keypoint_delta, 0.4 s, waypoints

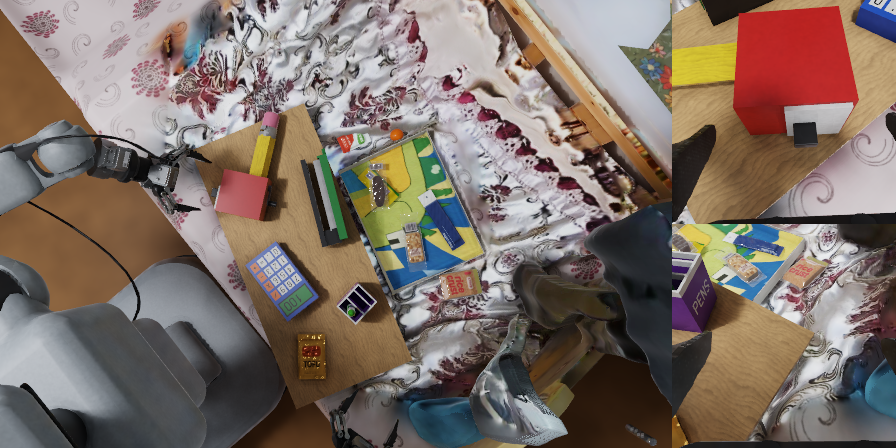R 69 1143 -312, 48 58 66, 81 -1 -59, 100. L -300 1204 139, 69 71 -15, -21 0 -98, 100. Camera 1390, -1 100 5, 100 1 0

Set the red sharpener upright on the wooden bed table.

L553555490501500501499499501
